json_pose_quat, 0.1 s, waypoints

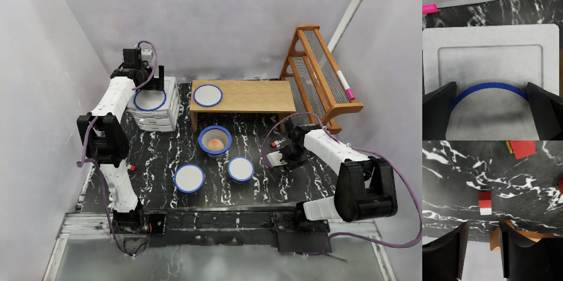R 238 -321 65, 3 -6 -100, 92 38 1, 38. L 551 283 191, 74 -6 -67, -8 -100 0, 88. Camera -122 11 846, 51 2 -86, 0 -100 -2
{"right": {"position": [0.238, -0.321, 0.065], "rotation": [0.030, 0.556, 0.830, -0.015], "gripper": 0.038}, "left": {"position": [0.551, 0.283, 0.191], "rotation": [0.017, 0.913, -0.039, 0.406], "gripper": 0.088}}

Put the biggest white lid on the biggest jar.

{"right": {"rotation": [0.029, 0.556, 0.831, -0.013]}, "left": {"position": [0.526, 0.285, 0.189], "rotation": [0.017, 0.912, -0.038, 0.408]}}
